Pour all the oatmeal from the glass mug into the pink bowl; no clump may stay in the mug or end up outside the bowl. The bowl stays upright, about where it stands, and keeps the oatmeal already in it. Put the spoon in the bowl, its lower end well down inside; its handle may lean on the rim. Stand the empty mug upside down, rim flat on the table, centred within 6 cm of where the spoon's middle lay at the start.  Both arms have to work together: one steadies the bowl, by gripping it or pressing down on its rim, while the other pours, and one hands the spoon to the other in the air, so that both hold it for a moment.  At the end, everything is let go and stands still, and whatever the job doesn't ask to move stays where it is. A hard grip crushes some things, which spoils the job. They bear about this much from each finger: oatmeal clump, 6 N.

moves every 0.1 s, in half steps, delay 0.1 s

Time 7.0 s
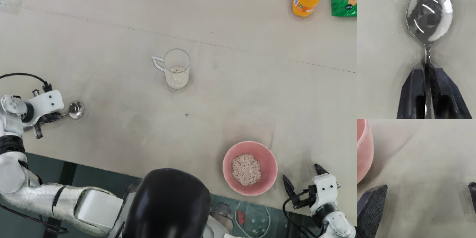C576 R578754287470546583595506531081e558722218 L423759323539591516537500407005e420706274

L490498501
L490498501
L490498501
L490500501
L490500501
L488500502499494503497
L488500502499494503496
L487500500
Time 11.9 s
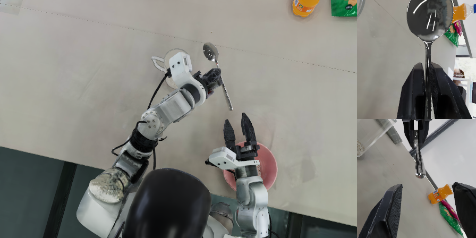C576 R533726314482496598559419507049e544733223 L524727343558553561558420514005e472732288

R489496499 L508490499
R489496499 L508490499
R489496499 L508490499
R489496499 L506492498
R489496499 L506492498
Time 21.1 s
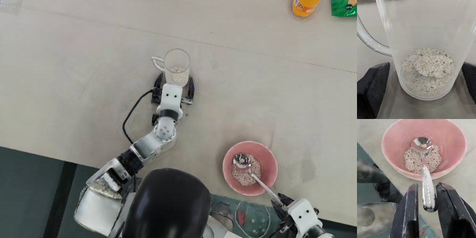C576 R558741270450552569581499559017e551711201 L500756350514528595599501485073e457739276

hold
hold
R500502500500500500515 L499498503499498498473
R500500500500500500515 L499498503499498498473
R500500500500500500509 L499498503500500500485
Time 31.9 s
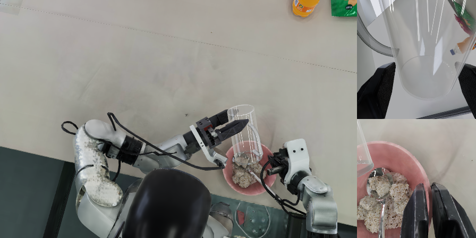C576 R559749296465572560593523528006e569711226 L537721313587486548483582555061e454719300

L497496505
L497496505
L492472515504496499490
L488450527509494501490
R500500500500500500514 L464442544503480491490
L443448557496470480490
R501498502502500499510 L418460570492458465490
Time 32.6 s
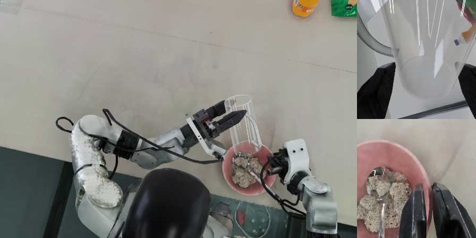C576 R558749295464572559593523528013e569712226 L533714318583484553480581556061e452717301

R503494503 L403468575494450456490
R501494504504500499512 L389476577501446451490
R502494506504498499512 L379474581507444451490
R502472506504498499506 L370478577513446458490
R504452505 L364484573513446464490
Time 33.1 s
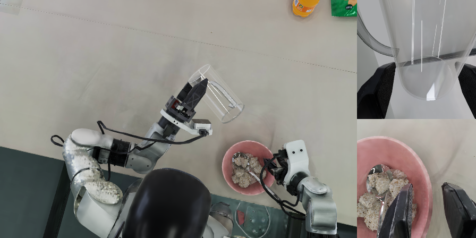C576 R559749295465573559593523528029e570711226 L512710334551464579488587547061e447723295

R512438498 L360490566516448473490e470526455
R520436496 L355492559519448481490e472524455
R538440487503500501510 L354496549519450494490
R554444480503502503510 L356494538520452502490
R568446477503502503513 L354504524513454515490
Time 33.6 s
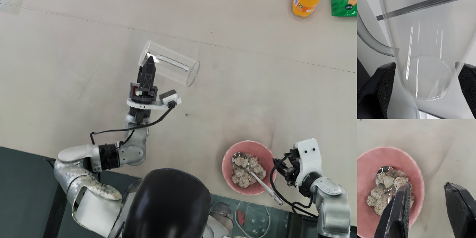C576 R564739293465574558593523528035e572704225 L482710346512450586482584552061e440727285

R576442481506500500508 L353510514510456522490
R564450485508500497508 L356514498504460537490
R553458489508500497505 L358518486498462545490
R531472498506500498500 L370518472493468555490
R518480503 L379518465490472558490e444448441
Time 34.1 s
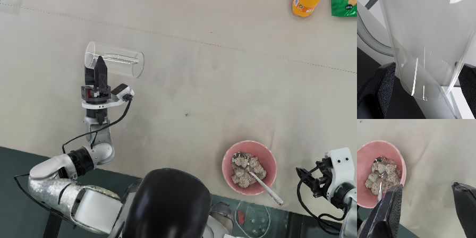C576 R576731287464573558593524527049e572696222 L451715346500449586448574543061e428721276

R508488504 L393518458491480562490e453446442
R506490504 L407516455493486566490
R506490504 L420512455493494568490
R504490505 L421518453491494568490
R504490505 L427518453494498570490
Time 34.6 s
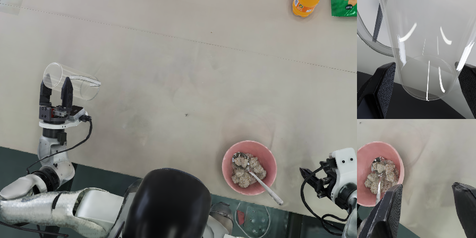C576 R577730287464572559593524527049e573695222 L429721336512461591415544530061e419710265

R504492505 L431518451496500571490
R504492505 L442518458499502561490
R506492504 L450518464499502553490
R506492504 L465526476497500535490
R506492504 L474532485497498522490
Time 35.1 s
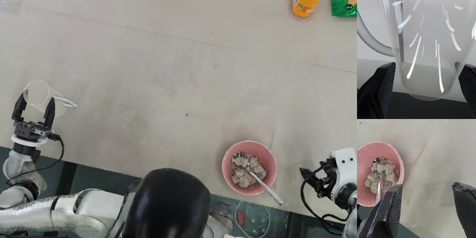C576 R577730287464572559593524527049e573695222 L419725327530469590406506533061e418708260

R503492503 L482534491496498512490e509530490
R503492503 L487532492494498508490
R503492503 L487524494496498508490
R503492503 L486520496496498508490
R503494503 L486514496496496508490
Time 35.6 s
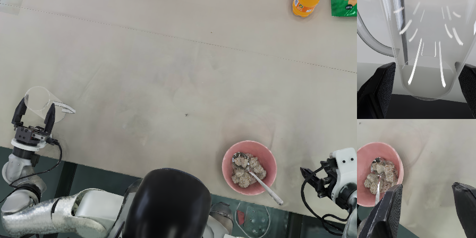C576 R577730287464572559593524527049e573695222 L418731326532470590406502534061e420714258

R503494503 L486508496496496508490
R503494503 L485506494496496506490
R503494503 L485504494496496506490
R503494503 L485504494496496506490
R503494503 L486502496497496505490
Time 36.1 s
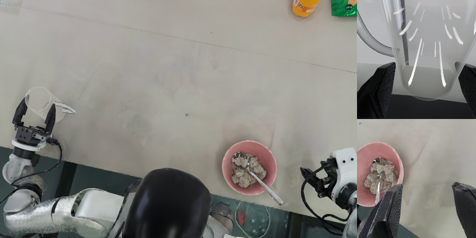C576 R577730287464572559593524527049e573695222 L418732326532471590406502534061e420715259

R501494502 L486502496497496505490
R501496502 L486504496496496506490
L485504494496496506490
L486504496496496506490
L486502496497496505490
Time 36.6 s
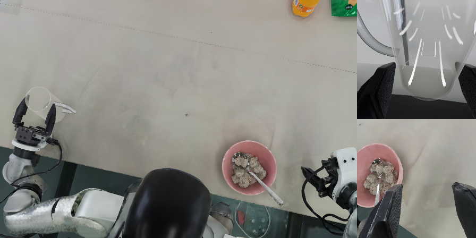C576 R578729288465572560593523528049e573695222 L418732326532471590406502534061e420715259

L486502496497496505490
L486502496496496506490
L485502494496496506514
L486500496497496505510
L486500496496496506517
L486498496496496506511
L480490479496496506506
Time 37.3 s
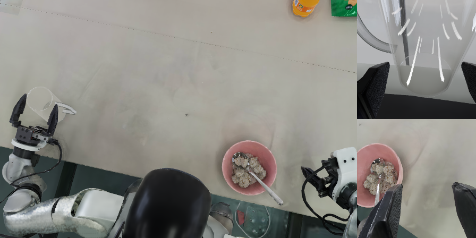C576 R578729288465572560593523528049e573695222 L418732326532471590406501534076e420714258

L475484464497496505500
L472470455497496505500
L472458455
L475446458
L477436463
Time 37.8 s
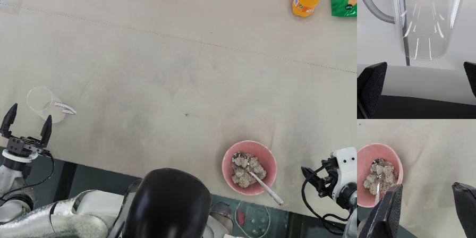C576 R578729288465572560593523528049e573695222 L415727317533473591406500534079e418708253

L480442473
L483450480
L486472490
L488488496
L489500497
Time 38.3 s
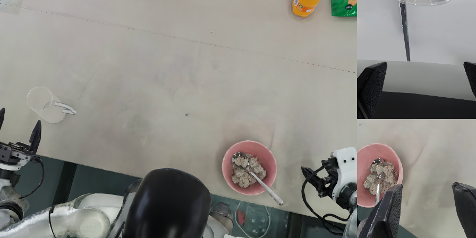C576 R578729288465572560593523528049e573695222 L413716313533471590406500534079e417698248

L489502497495496504500
L488504496495496504500
L488504496495496504500
L488504496495496504500
L486504496495496504500
L486506496495496504500
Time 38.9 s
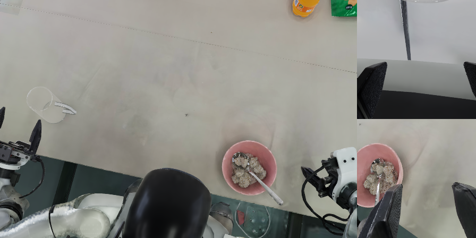C576 R578729288465572560593523528049e573695222 L414716313533471590406499535079e417698249

L489504497496496501500
L491504497
L491504497
L491504497497496503500
L491504497497496503500
L491504497497496503500
L492504496
L492504496
L492504496
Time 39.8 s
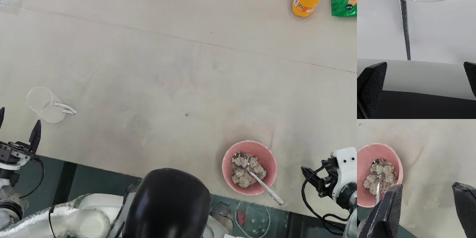C576 R578729288465572560593523528049e573695222 L414716313533471590406499535079e417698249

L493504498
L493504498
L492504496
L493504498
L493504498
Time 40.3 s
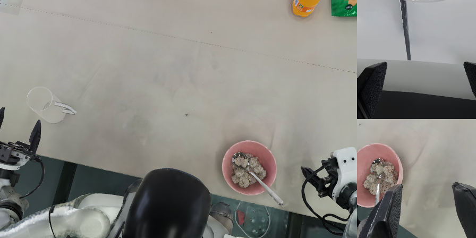C576 R578729288465572560593523528049e573695222 L414716313533471590406499535079e417698248

done
